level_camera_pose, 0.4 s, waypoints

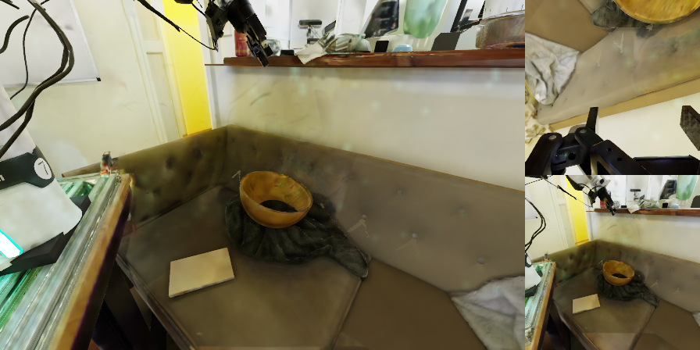R 17 1 733, 53 82 -23, -11 33 94, 78. Camera 609, -1 48 88, 100 2 0
R504500433553582477489533594078

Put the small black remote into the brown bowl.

R528470456564577505482508598088
